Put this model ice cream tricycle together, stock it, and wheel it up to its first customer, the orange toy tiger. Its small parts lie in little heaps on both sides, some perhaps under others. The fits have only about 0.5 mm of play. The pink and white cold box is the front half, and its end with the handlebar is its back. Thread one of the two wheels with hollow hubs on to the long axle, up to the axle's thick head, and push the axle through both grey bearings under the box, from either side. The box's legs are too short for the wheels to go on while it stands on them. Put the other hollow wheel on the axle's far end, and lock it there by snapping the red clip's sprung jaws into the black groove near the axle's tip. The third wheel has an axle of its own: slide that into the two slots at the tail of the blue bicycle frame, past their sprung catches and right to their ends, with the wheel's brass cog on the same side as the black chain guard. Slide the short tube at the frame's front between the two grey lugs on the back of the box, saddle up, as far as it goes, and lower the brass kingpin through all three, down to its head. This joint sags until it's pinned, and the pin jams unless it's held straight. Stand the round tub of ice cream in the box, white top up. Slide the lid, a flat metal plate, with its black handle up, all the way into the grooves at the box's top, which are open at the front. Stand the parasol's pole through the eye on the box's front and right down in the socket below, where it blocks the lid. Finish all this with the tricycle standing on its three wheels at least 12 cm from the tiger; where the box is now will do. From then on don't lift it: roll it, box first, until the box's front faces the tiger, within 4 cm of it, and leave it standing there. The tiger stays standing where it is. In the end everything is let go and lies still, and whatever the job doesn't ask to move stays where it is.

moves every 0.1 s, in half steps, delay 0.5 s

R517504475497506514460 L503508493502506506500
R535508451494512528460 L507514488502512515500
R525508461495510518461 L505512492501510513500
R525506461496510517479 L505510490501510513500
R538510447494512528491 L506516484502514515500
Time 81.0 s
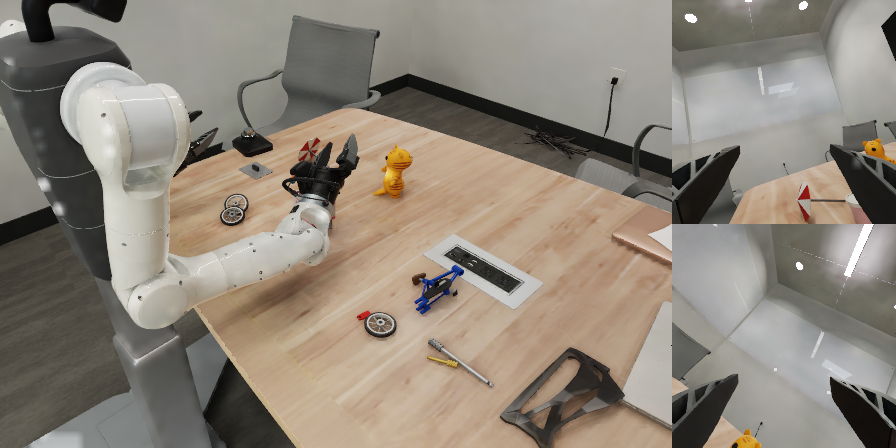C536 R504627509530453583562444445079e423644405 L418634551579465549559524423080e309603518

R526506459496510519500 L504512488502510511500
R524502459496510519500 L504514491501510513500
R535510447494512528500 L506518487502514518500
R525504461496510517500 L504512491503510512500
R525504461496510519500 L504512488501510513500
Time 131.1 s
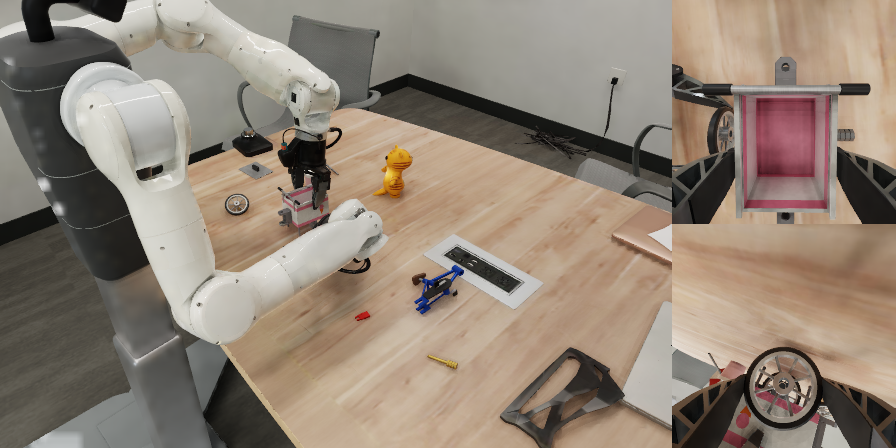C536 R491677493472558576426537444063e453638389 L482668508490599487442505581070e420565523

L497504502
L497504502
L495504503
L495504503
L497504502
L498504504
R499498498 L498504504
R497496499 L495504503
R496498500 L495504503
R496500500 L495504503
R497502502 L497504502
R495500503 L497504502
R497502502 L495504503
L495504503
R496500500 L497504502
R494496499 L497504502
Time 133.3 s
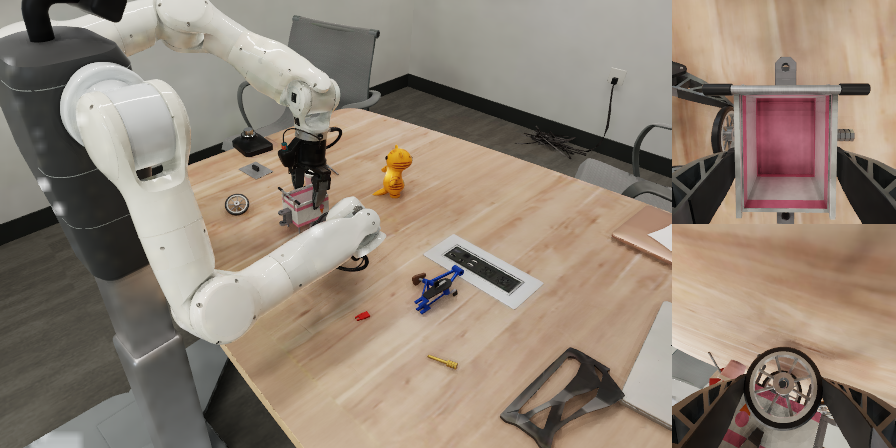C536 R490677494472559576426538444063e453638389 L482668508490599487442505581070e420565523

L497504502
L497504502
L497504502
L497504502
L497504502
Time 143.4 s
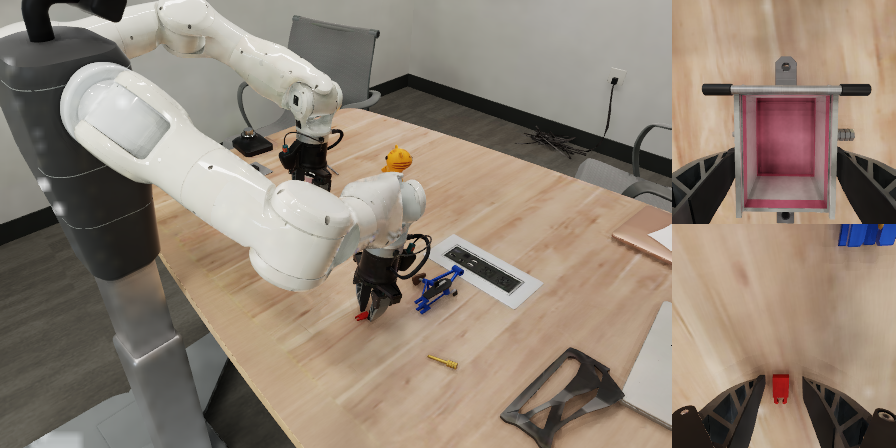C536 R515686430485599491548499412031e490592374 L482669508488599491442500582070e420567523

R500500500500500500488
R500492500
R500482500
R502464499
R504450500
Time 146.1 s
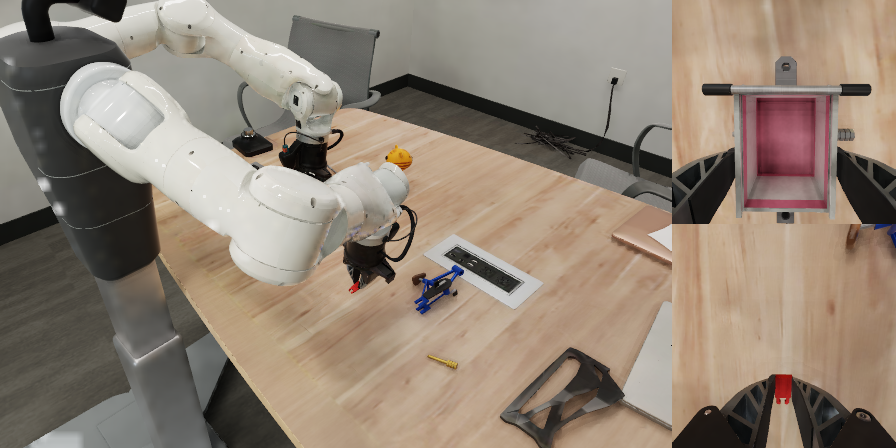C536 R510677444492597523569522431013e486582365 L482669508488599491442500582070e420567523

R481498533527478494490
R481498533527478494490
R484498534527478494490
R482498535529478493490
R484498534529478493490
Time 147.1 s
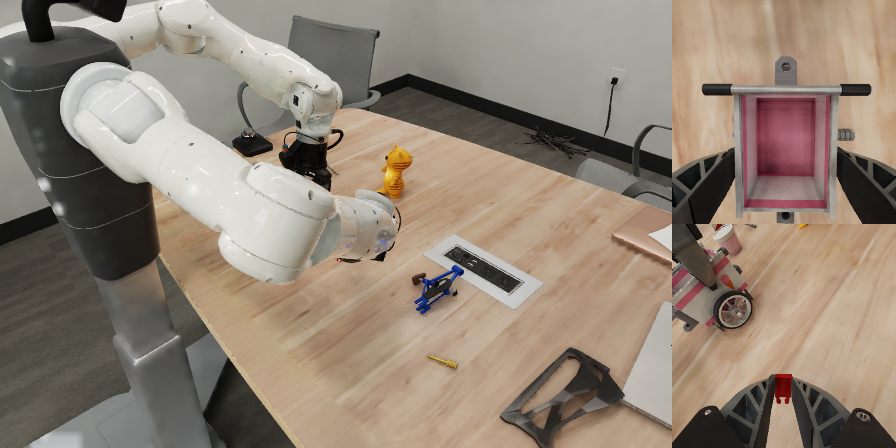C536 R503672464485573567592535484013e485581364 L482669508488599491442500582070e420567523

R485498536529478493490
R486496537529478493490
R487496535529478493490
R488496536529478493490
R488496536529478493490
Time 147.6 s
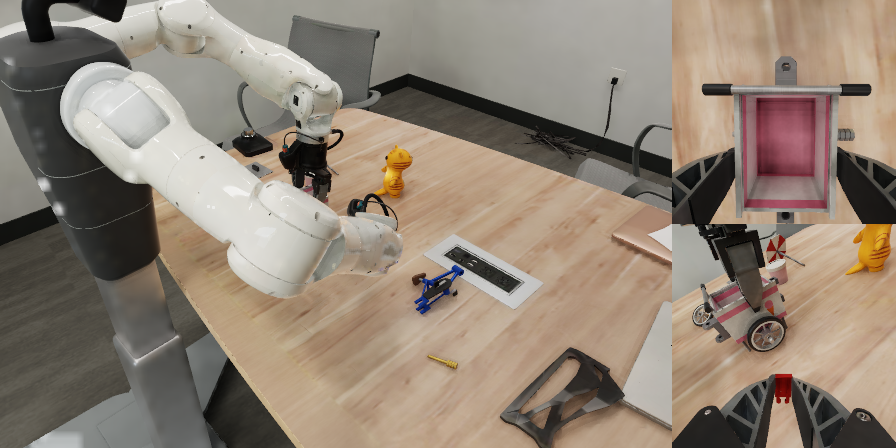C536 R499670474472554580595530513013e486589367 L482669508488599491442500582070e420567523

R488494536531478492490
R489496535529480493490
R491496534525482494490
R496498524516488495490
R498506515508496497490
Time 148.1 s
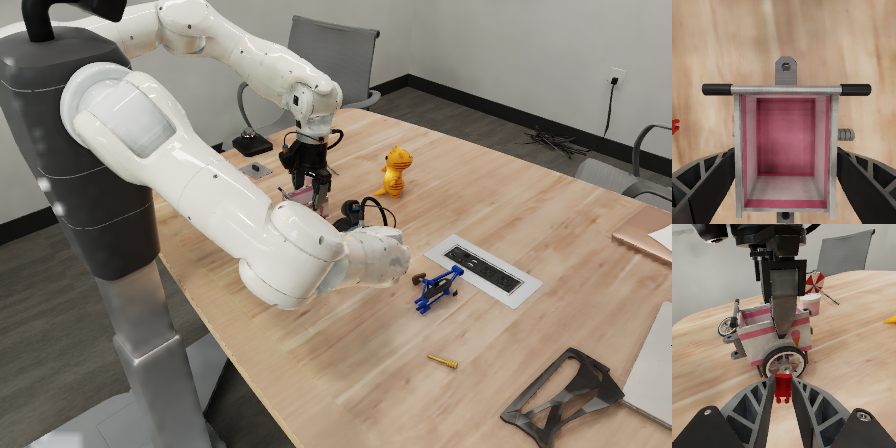C536 R494669484457533584590516540013e487601375 L482669508488599491442500582070e420567523

R496512512504498500490
R490512511
R492512510502498499490
R492512510
R492510510502498499490
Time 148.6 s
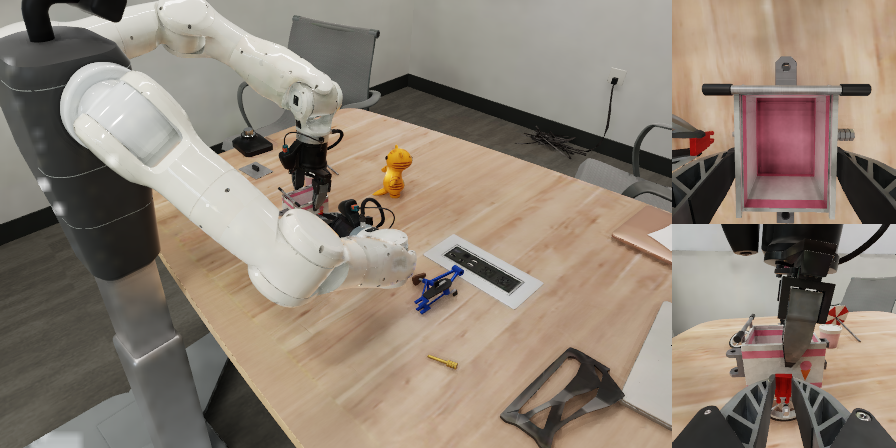C536 R491668492446518582584502555013e487611386 L482669508488599491442500582070e420567523

R492510510503498498490
R494508506
R497504502
hold
hold
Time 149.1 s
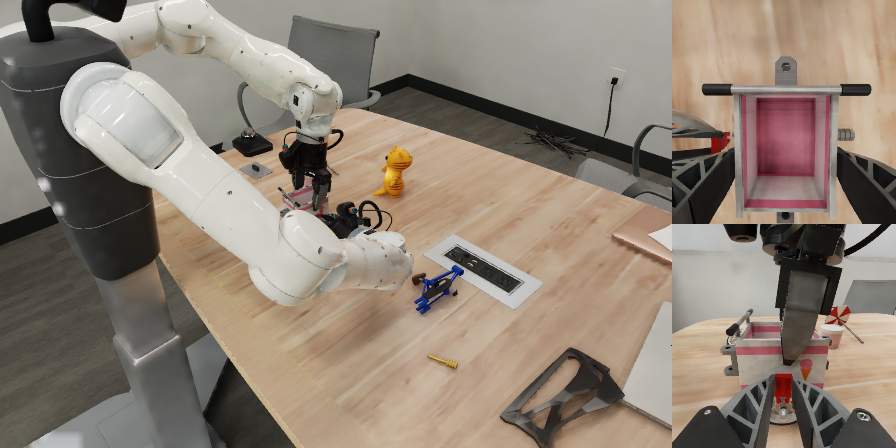C536 R490670494445517582583501556013e486614389 L482669508488599491442500582070e420567523

R497502499
R497502499
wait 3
R499504498498498501490
R499506498497498499490
R501508502
R501512502
R501510502
R500506500
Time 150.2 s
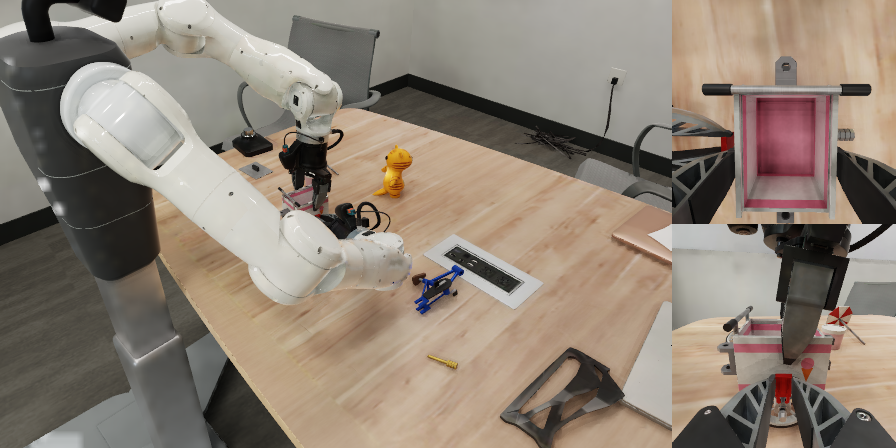C536 R489672495444516581582499557013e486615391 L482669508488599491442500582070e420567523

R499502503
R498502504
R500504500
R502504499
R500506500
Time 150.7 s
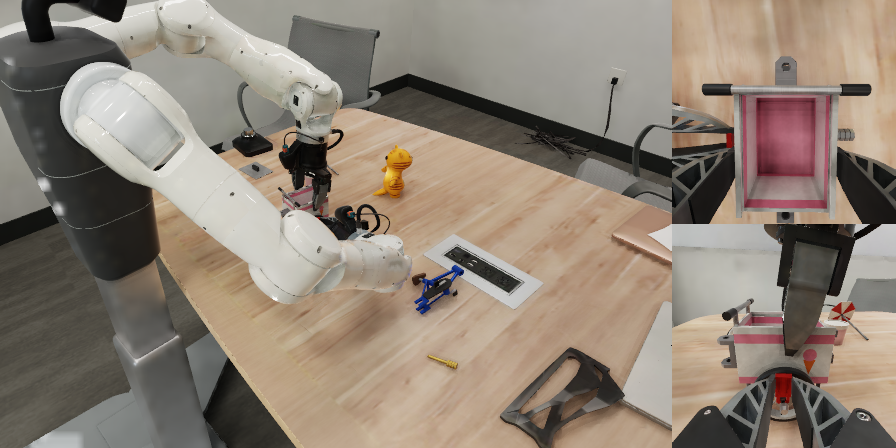C536 R489674495444517581582500557013e486616392 L482669508488599491442500582070e420567523

R500506500
R499508498
R498508501
R498504501
hold
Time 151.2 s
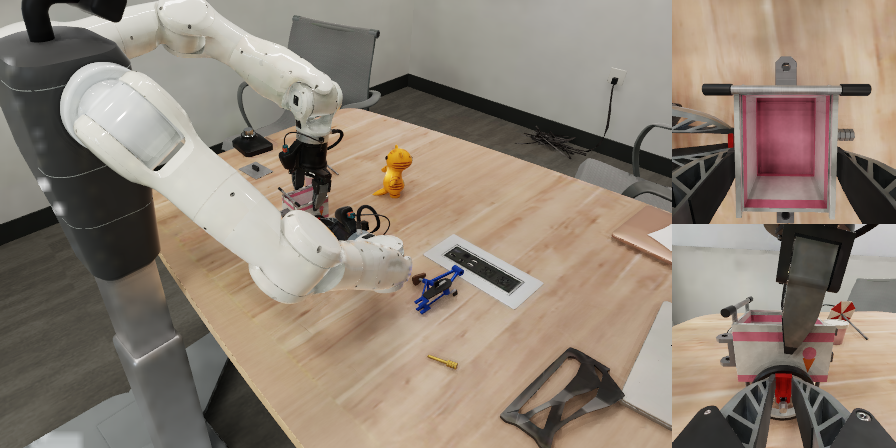C536 R489674495444517581582499557013e486616393 L482669508488599491442500582070e420567523

hold
hold
R499502498500500500514 L500498500500500500514
R499502498500500500512 L500498500500500500511
R500502500500500500509 L500500500500500500509
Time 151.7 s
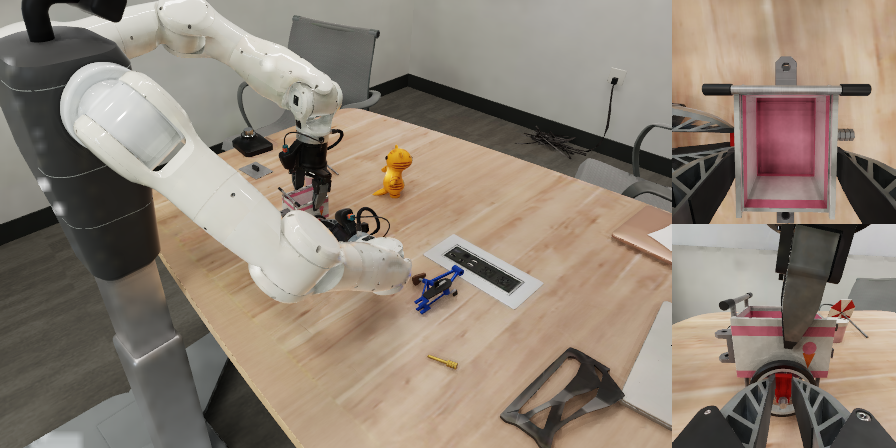C536 R489676496444517581582499557013e485617393 L482669508488599491442500582070e420567523

hold
hold
hold
hold
R516492480497504499500 L504470502
R531482463494506499500 L508440505
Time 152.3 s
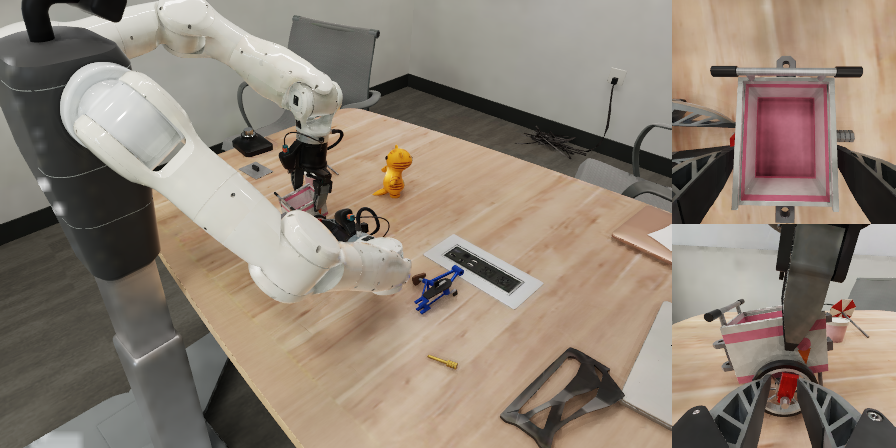C536 R489676496444517581582500557022e485617393 L482669508488599491442500582079e420567523

R530486469496506500500 L510446505
R523488488489516502500 L485460510505494497500
R525492491481528500500 L462460515509488499500
R526488486478530500500 L449460521509484499500
R521488489479530501500 L440470522511482498500e450456537
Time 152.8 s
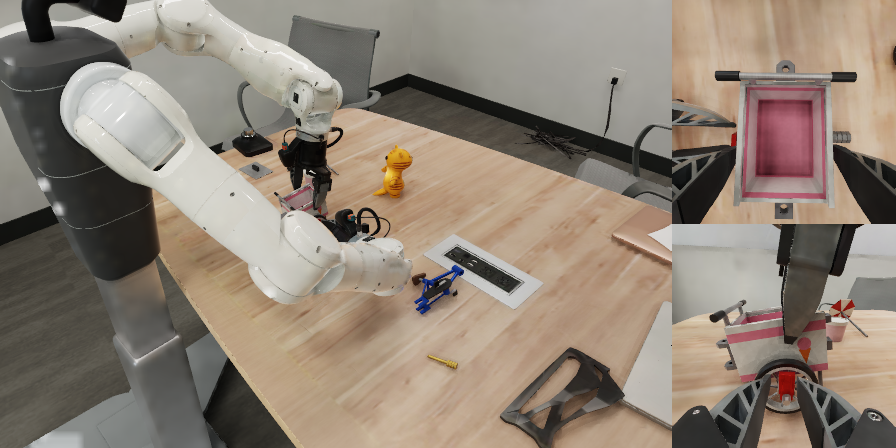C536 R490675493445518581583500556022e486615391 L482665508487599491442500581079e419565524

R522488490479530501500 L435486520512482500500
R522488490479530501500 L437498517512482500500
R527486490481532500500 L436516519512482500500
R525486491481530500500 L436528522512482500500
R524486489479530501500 L437534521512482500500
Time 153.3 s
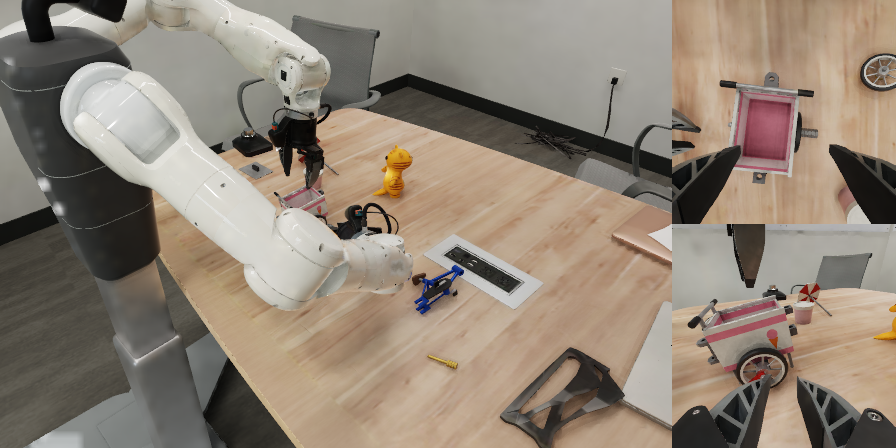C536 R499673489463531588593507536022e487606379 L475655512490599496433496575079e413554528

R525486491479530501500 L439536520512482500500
R513490494488516500500 L461522513506490501500e482508516
R514488496490518499500 L461522513504492500500e482510516
R530490491483528499500 L452530519508484497500
R515488498488516500500 L462524510506490501500
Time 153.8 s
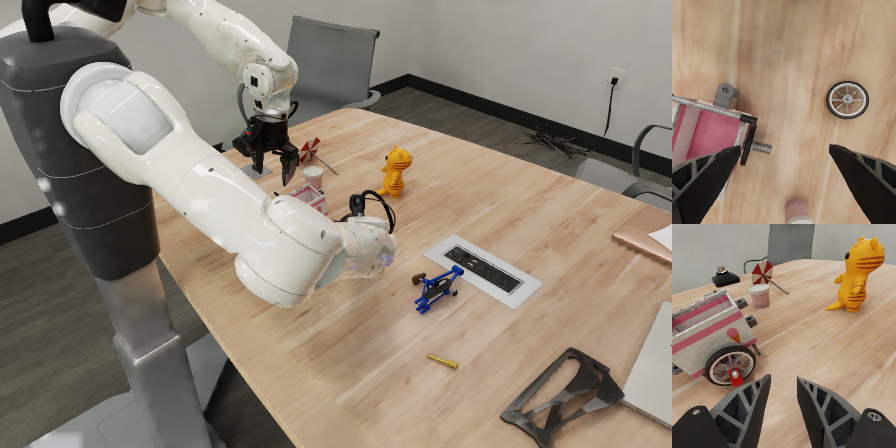C536 R507671486490548587599512505022e486595371 L460657518491599505421490560079e403549535

R516486499490518499500 L462524510507490500500
R528488492483528499500 L451532517511484498500
R517486496487516499500 L460524511506490501500
R518486498489516498500 L460524511506490501500
R528488492483528499500e499516506 L451532520509484499500
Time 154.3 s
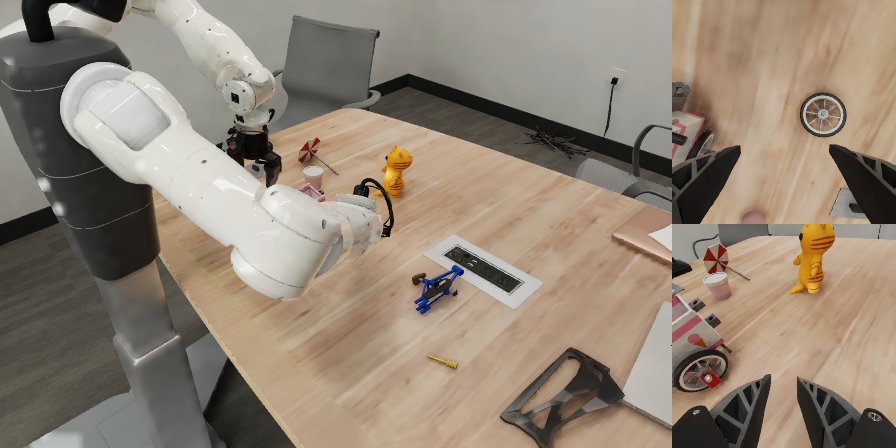C536 R512669483507560580598512483022e486590368 L448664522491599511414487549079e398550539

R514486500491518501500e498516504 L460526511506490501500
R513488499491518501500 L487508501
R526494488481528500500
R528482496481530500500
R530482495481530500500
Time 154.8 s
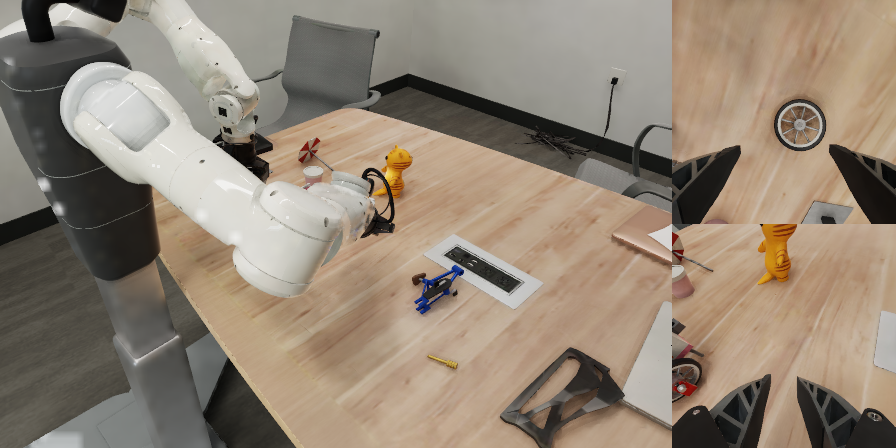C536 R518668481523570567592507462022e487590368 L438671526491598517408485537079e395551541

R530482495480530499500
R531484492480532499500
R532482494481532500500
R532484494481530500500
R533484493480530499500
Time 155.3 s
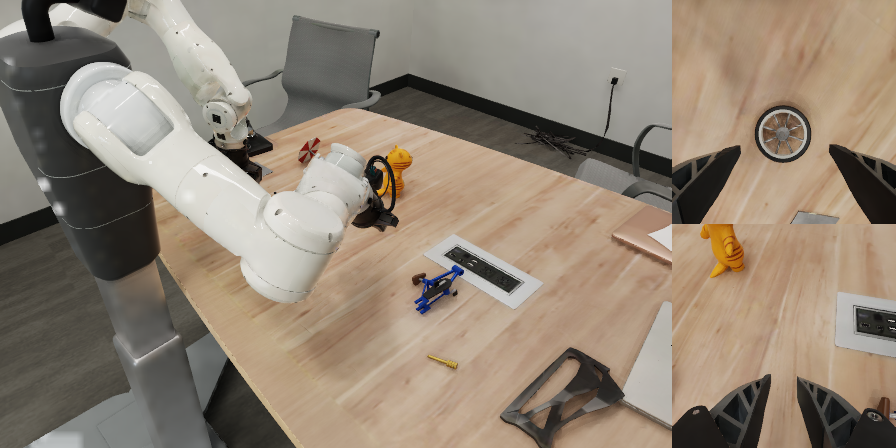C536 R524666478535579551582501442022e487595372 L435673527489598518407484534079e394552542

R532486491480532499500
R531486492479532501500
R530486491479532501500e551422565
R537488483480530499500
R547492470478528495500
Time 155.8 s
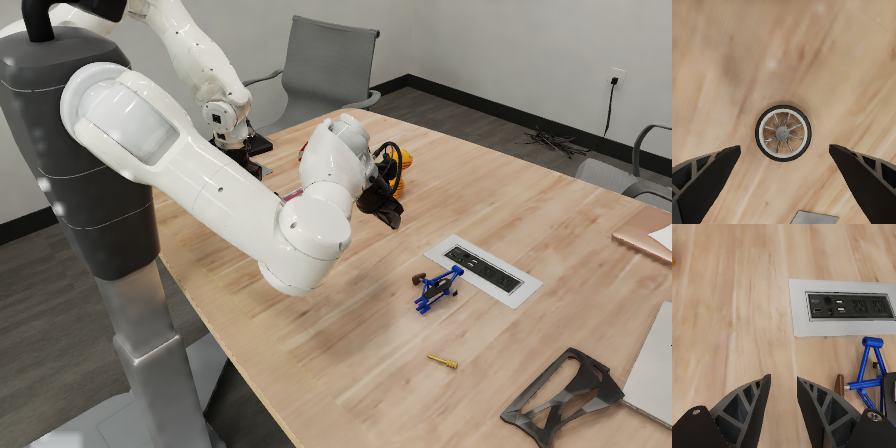C536 R532663475547586519559486421022e491604386 L435673527490598519407484534079e394552542

R549508462485518495500
R544522458492510498500
R532526458496508500500
R522524464e502482489
R518524469e504478488
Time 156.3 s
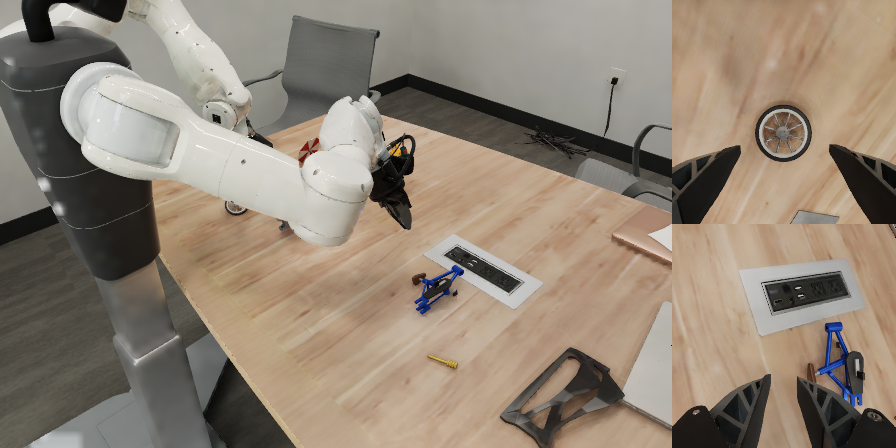C536 R539661471546588490535471411022e498596401 L435673527490598519407484534079e394552542

R522516472
R518512479
R513510482
R508512483
R507510486
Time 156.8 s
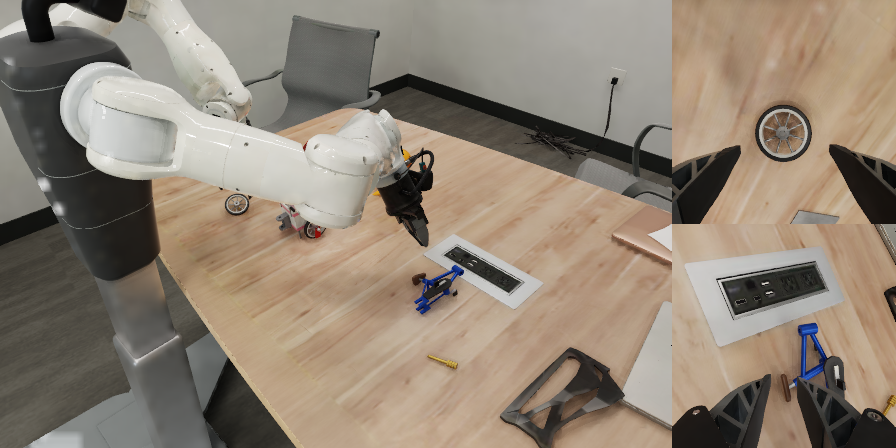C536 R546666464546587482528466410022e500590403 L435673527490598519407484534079e394552542

R507508488e503486501
R505506490e503484501
R508502490
R508504490
R506504491
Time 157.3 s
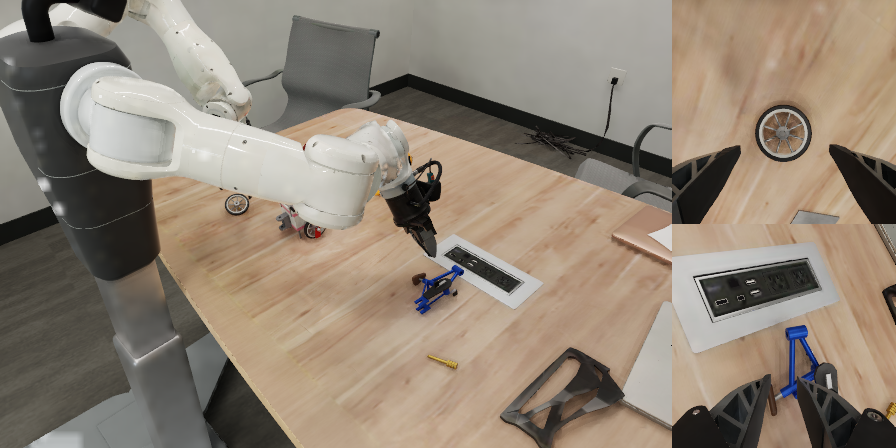C536 R550670459546587482528466410022e500589400 L435673527490598519407484534079e394552542

R503502493
hold
hold
hold
hold
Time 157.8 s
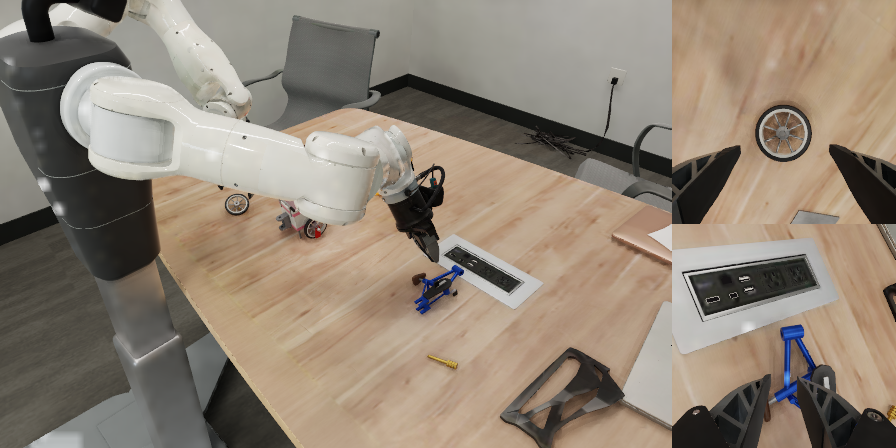C536 R552672457546587481528466410022e501587400 L435673527490598519407484534079e395553542

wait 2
R508512495 L498514501504500502500
R516524492 L499530503510498505500
R517532489 L496538505506498506500
R516534495 L494540506
R515530493 L494536509
R513526494 L493532504
R508516497 L495518503
R503508501 L497510502
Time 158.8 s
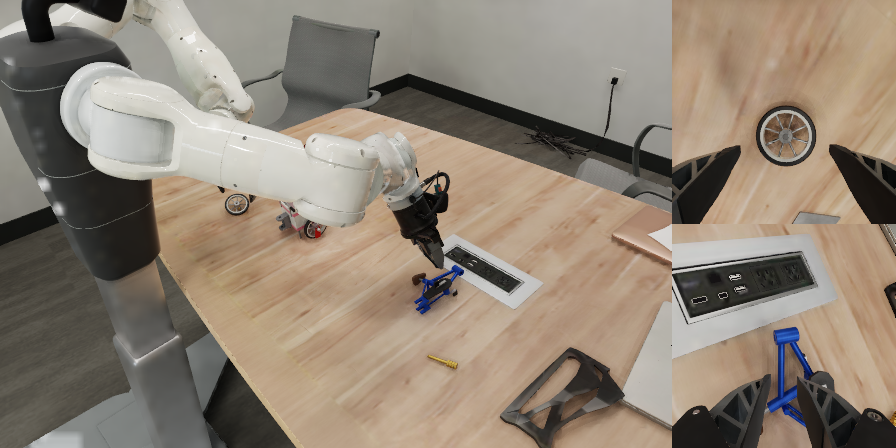C536 R554675455546587481527466410022e500588400 L435676527488597522408481533079e398555541

R499502503499500498477 L498504504500500500460
R499500503499500498477 L498504504500500500460
R499500503500500500489 L497502502500500500460
R499500503500498500494 L497502502500500500460
R499500503500500500494 L497502502500500500460
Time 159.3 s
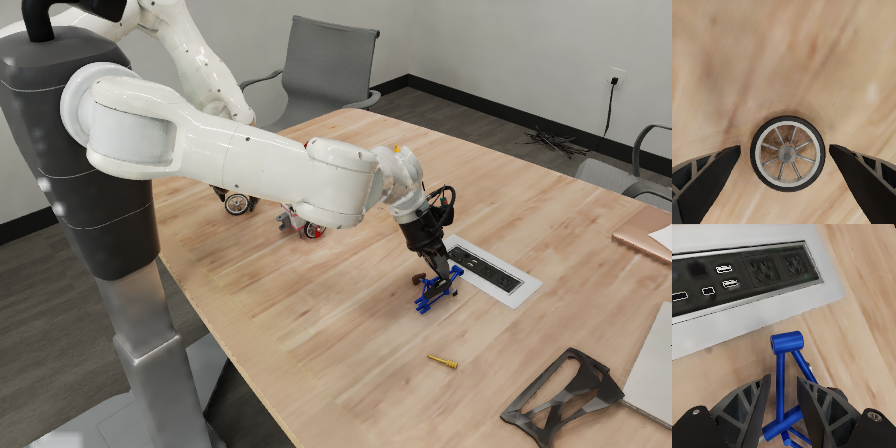C536 R557681453546587481527466410022e500590402 L435683528487597522408480533079e400560541

R499500503500500500494 L497502502500500500460
R498490501 L497492502
R498482501 L497484502
R503462501 L498466501
R504448502 L499452498
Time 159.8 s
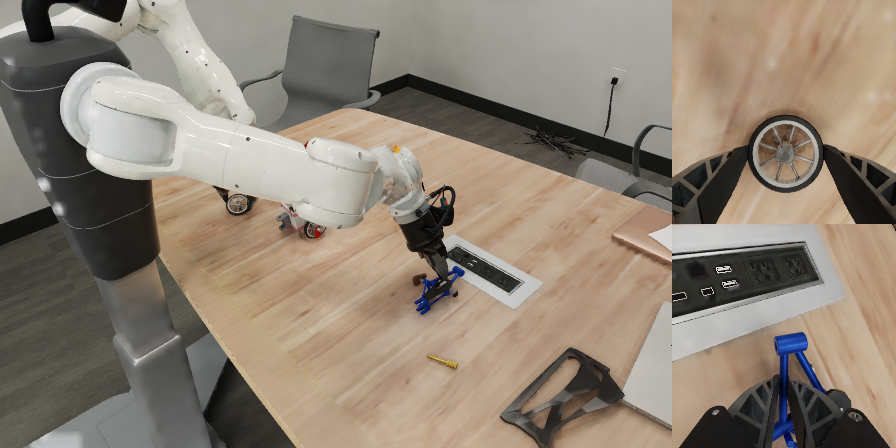C536 R558681453547586481527465410007e500590402 L435683528488597522408481534063e400560541

R505464504 L503468498
R502486503 L502490499
hold
R502498499
R503498498
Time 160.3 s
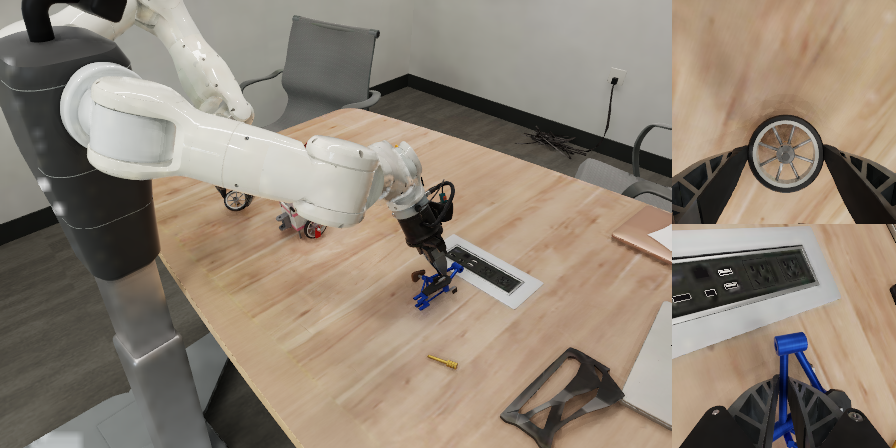C536 R557678453546586480528465411007e500589401 L434680528488597523408480533063e399557541

R503496498
R502498499
hold
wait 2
R477488512513498506494 L500494486487492501490
R451476524529494512494 L502488473472484501490
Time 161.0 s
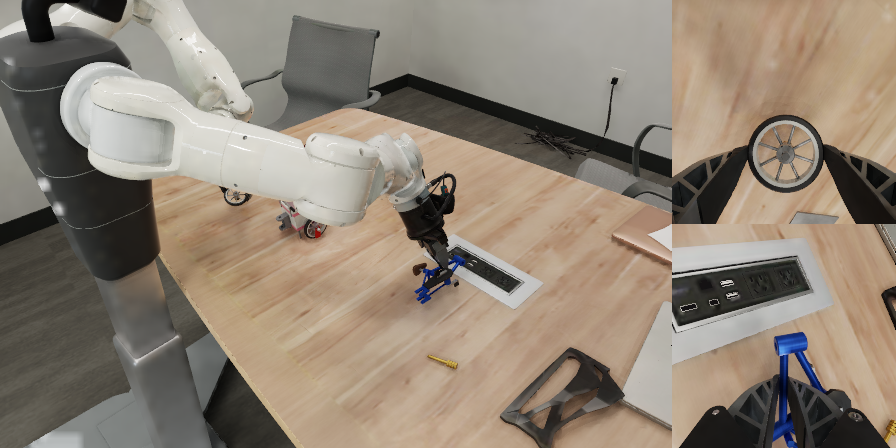C536 R557674453547586481528465410007e500587399 L434676528488597523408481533063e397554541

R441470531535492513494 L508484476468480499490
R439472532535492513494 L508486476468480499490
R439472534536492515494 L507486474467480497490
R438472530534494516494 L507486474467480497490
R438472530533494514494 L508486476468480499490
R437474528533492514494 L507486474468480499490
R437474528533492514494 L505486475468480499490
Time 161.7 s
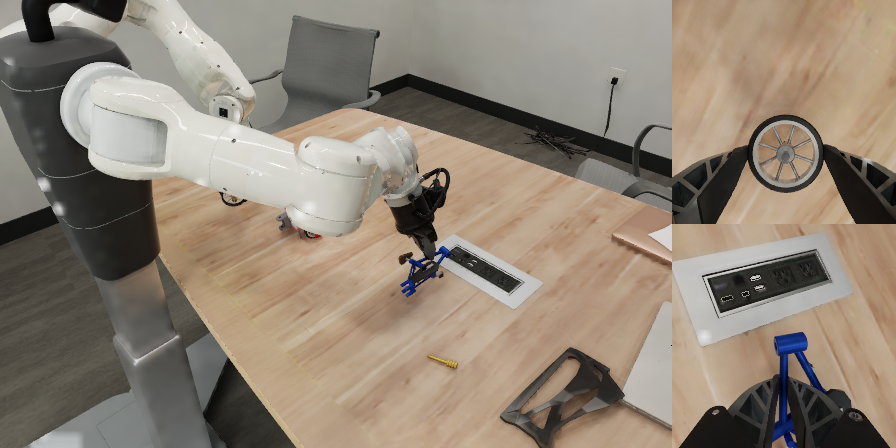C536 R548670457540592499533485407007e498584389 L434674523486599502405486527063e391555545

R439474527533494514494 L505486475468480499490
R437474528534494516494 L505486475468480499490
R438474525533494514494 L505486475469482501490
R438474525533494514494 L505486475469482501490
R438474525531492516494 L505486475468480499490e469534508
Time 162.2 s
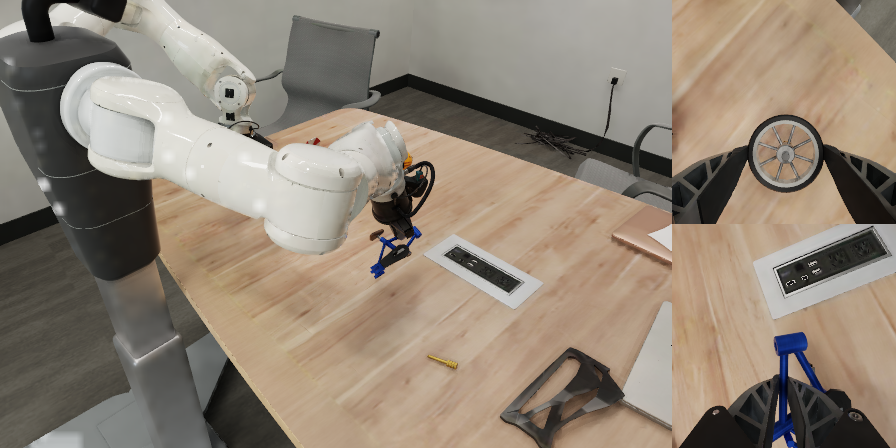C536 R532662466526591531539519410007e493580375 L435670515489595469401493512063e381560549

R437476524531492516494 L505486475467480500490e468536509
R438476525534494516494 L505486475467480500490
R437478524531494516494 L505486475468480499490
R439478523531494516494 L504486476468480499490
R437476524533494514494 L505486475468480499490
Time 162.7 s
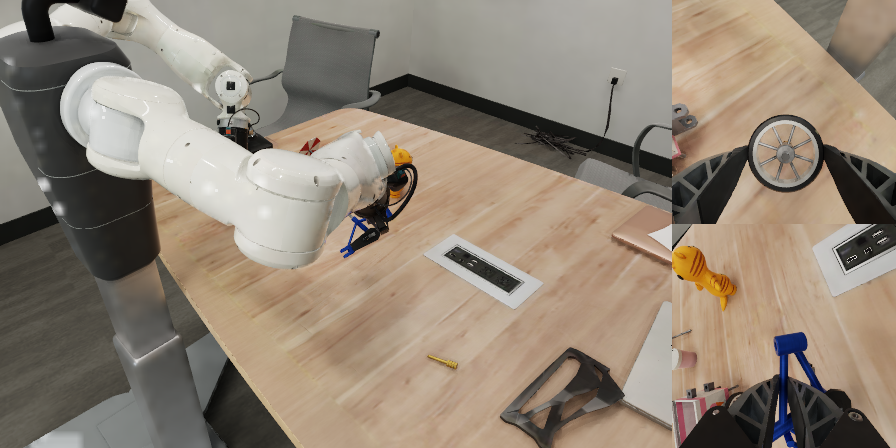C536 R517654473512580559539551423007e487576365 L436666507497581442400494497063e375566552

R437478521531494516494 L505486475468482502490
R437476524531492516494 L504486473468482502490
R440476524531492516494 L504488476468480499490
R437476524532492517494 L503488475468480499490
R437476524532492517494 L503488475468480502490
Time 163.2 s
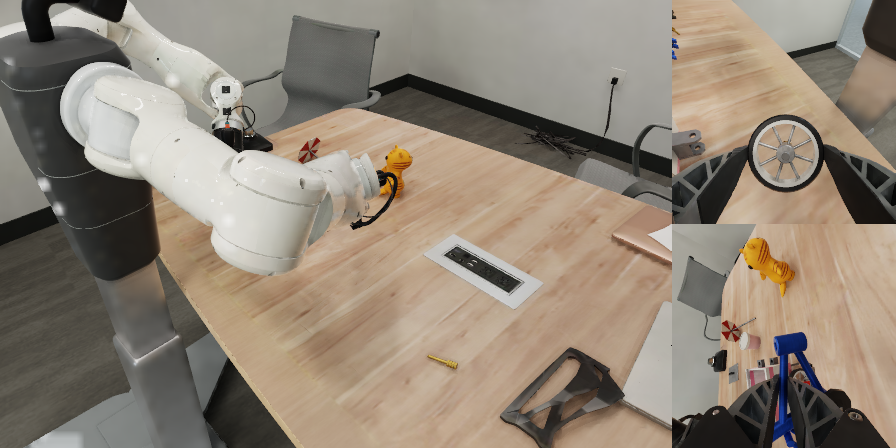C536 R501646481498558582534577446007e483575361 L437661500510559420402491481063e368574553

R437478524531494516494 L505486475467482500490
R437476524531494516494 L504488476468482499490
R436476522531492516494 L503488475469480501490
R445480521530494514494 L504488476471482502490
R464490514518496510494 L501492483479490501490
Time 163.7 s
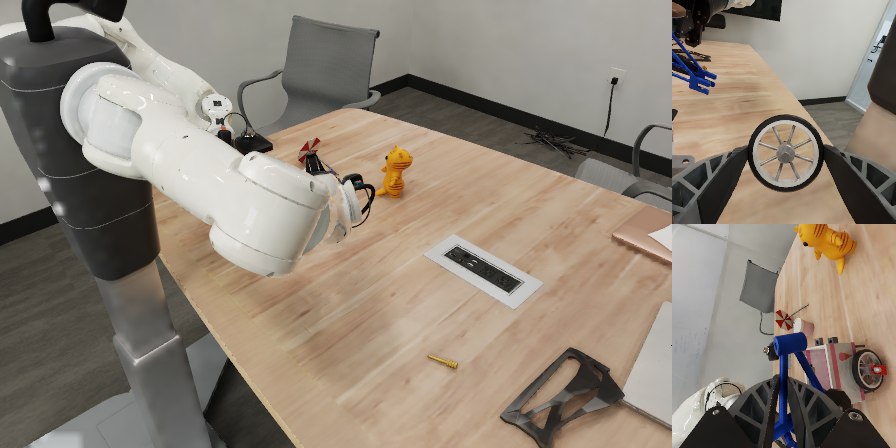C536 R486638487486529595525594475007e484576362 L438657492525533409407484468063e363582553

R483500504505498504494e498518501 L512490490486492500490e496524493
Re494510494 L527486494483490499490
L518492498488494500490
L515498502
L520494506
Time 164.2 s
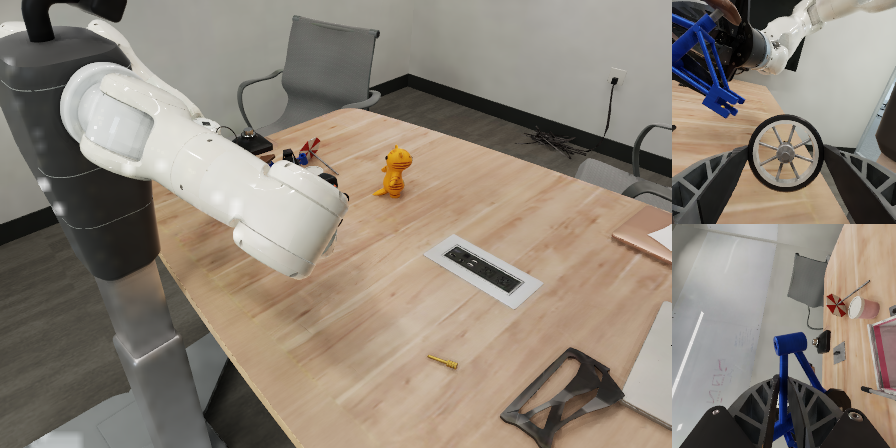C536 R472631494479500598513599503007e488582368 L439653486540507409412473460063e360590551

L520494506
L517496504
L514498503
L512496504
L512496504
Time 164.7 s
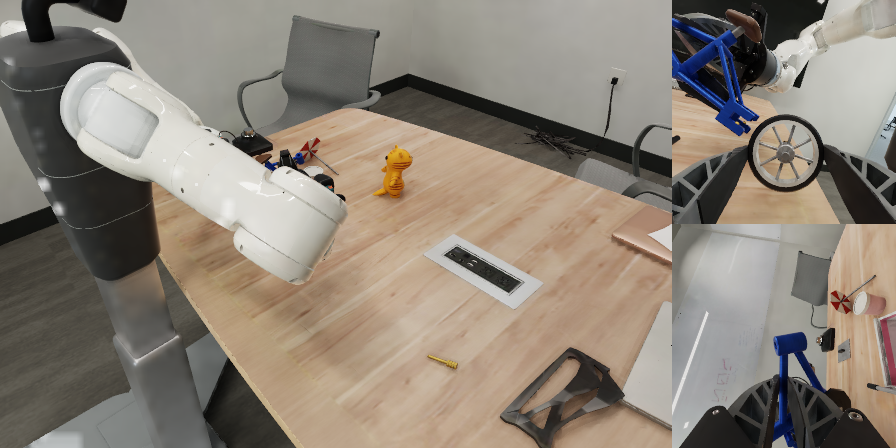C536 R471631494479498598512599505007e488584368 L444651485544499410414470458063e360594550

L512498504
L511498502
L508498502
L504500500
hold
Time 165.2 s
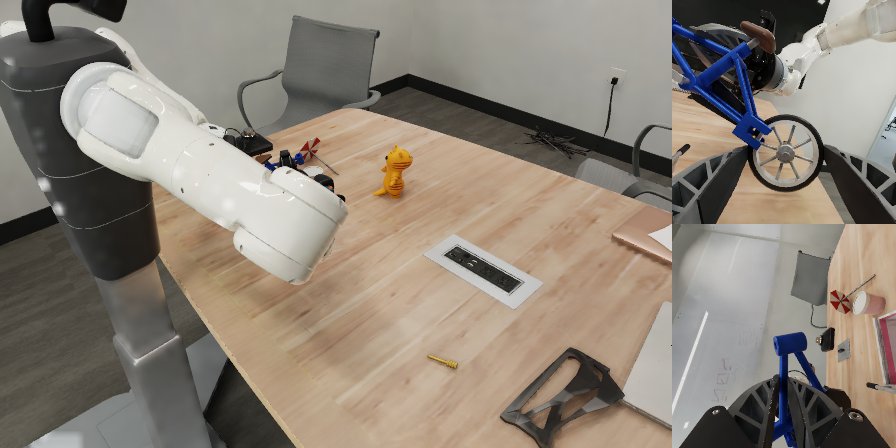C536 R470632494479498598512599504007e488584368 L447650486544499410414470458063e362594550

hold
hold
L507498503503498501490
L510494505
L513492506
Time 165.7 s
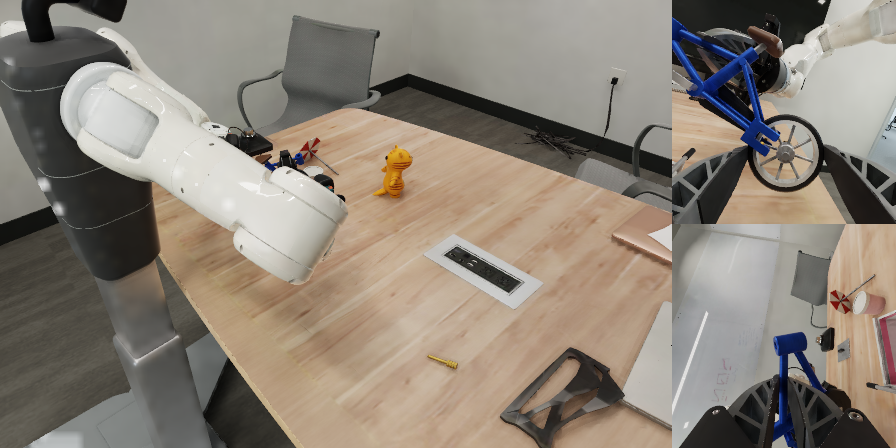C536 R470632494479498598512599504007e488584368 L449649487544499410414470458063e363594550

L513494506
L515496505
L512496504
L509496504
L509498504
L512496504
L513496506
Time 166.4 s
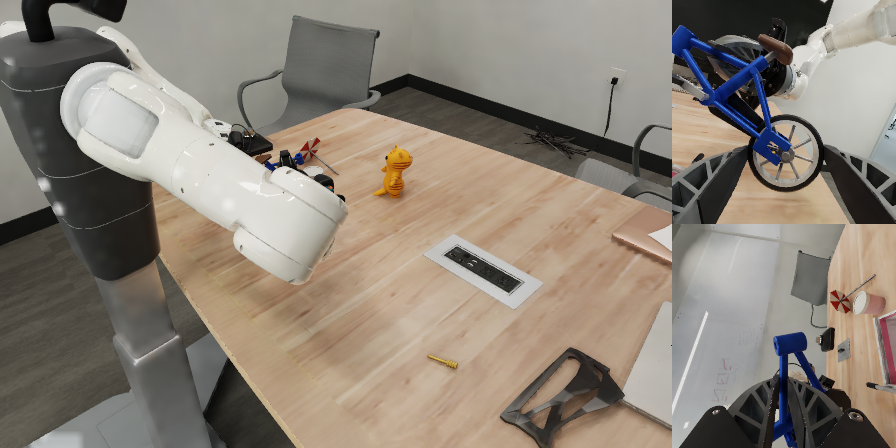C536 R470632494479498598512599504007e488584368 L451648488545500411415470457063e364593550

L509498504
hold
hold
hold
L503498501500498500518
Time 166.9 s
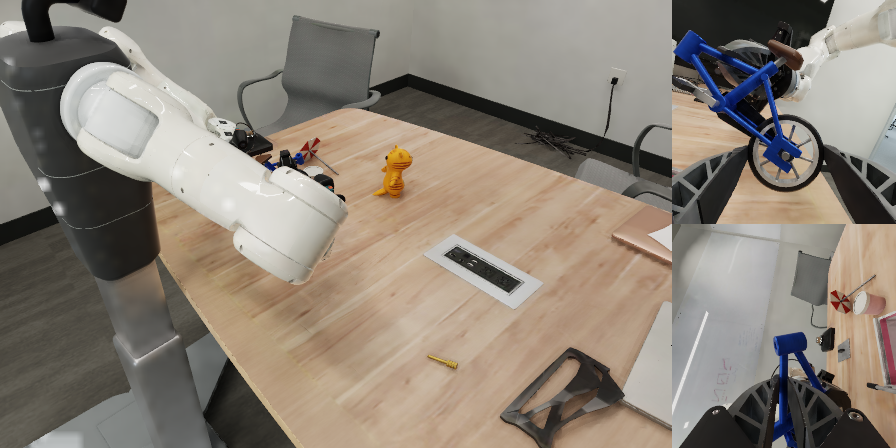C536 R470631494479498598512599505007e488584368 L454647489545500411415470457063e366593550

L503498501500498500518
L501498502500500500514
hold
hold
hold
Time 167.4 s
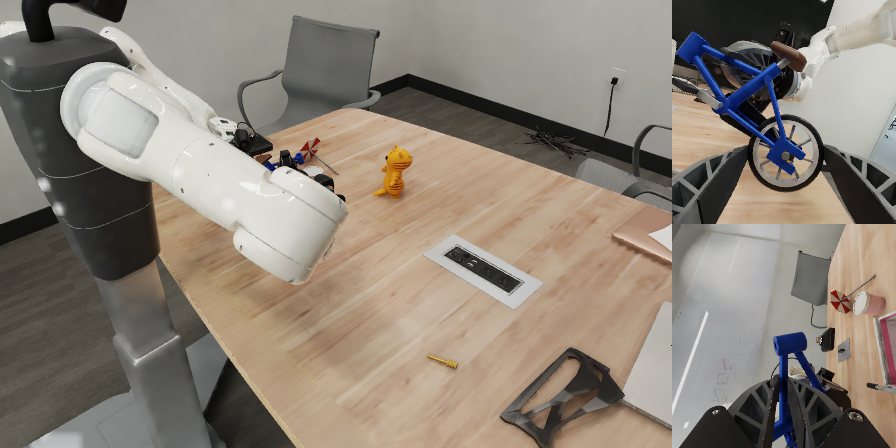C536 R471631494479498598512599505007e488584368 L454647489545500411415470457064e367593550

hold
L486502526501498502500
L474502552503496505500
R497506492497498502494 L491506541508484516500
R493512485494498506494 L511506514511478524500
R488524470488498510494 L513502494512478526500
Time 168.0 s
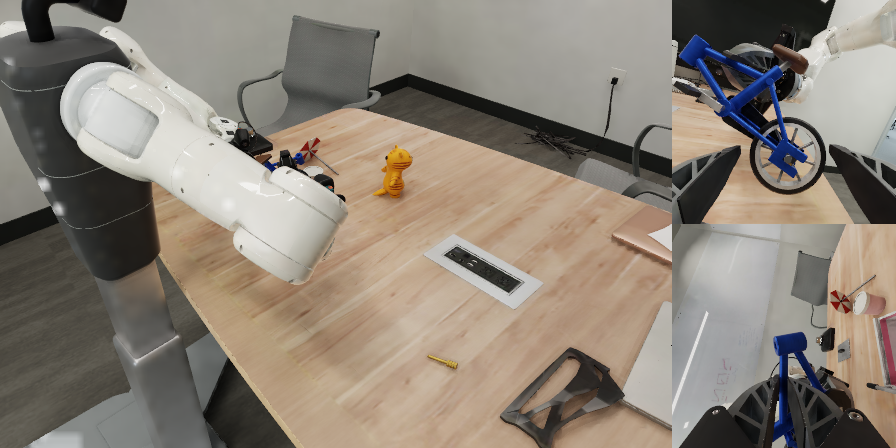C536 R471631494479498598512599505007e488584368 L455647489545500411415470457079e366593550

R483532459483494514494 L514504496512478526500
R483534454481494515494 L513504494512478526500
R483534454480496517494 L513502494512478526500
R479538459482494516494 L513500494510478527500e474486500
R478540466484494512494 L514502496510476527500e480490499
